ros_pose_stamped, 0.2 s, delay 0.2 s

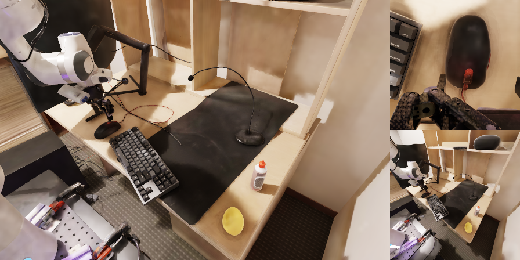R 457 292 69, 4 -1 -100, -1 100 -1, 88. Camera 89 -464 619, 61 45 -65, 58 -81 -1
pose: {position: {x: 0.4567, y: 0.2921, z: 0.0689}, orientation: {x: -0.007, y: 1.000, z: -0.005, w: 0.018}}
gripper: {position: 0.0880}

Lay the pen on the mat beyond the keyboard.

pose: {position: {x: 0.4465, y: 0.3165, z: 0.0880}, orientation: {x: -0.134, y: 0.985, z: 0.048, w: 0.092}}
gripper: {position: 0.0882}
